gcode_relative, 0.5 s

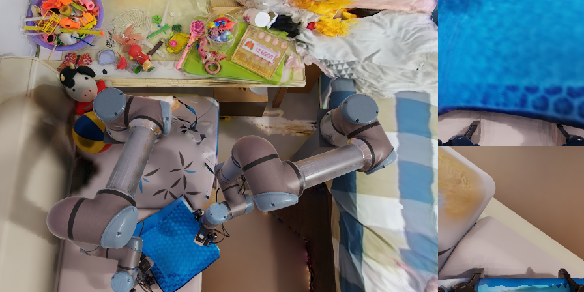R -387 123 378, -17 24 -95, -82 -57 0, 88. L -566 364 381, 6 -6 -100, -74 -68 0, 87. Camera -435 43 2004, 26 1 -97, 2 -100 0

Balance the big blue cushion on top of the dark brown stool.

T1 G91 G1 X-0.4 Y1.3 Z27.7
T2 G91 G1 X0.7 Y-0.6 Z28.2 A0.0 B0.0 C0.0 S87.3
